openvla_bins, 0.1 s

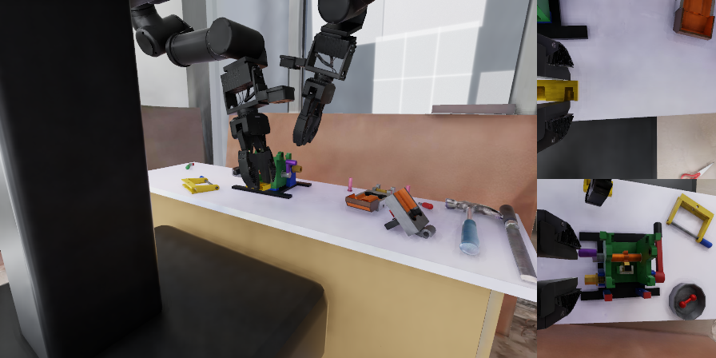R 93 -105 764, -27 88 39, 53 -20 82, 24. L -17 10 663, 19 98 8, -59 18 -78, 27. Camera 231, 0 -97 -25

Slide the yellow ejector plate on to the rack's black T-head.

128 130 125 135 129 136 77 127 119 130 128 128 128 0
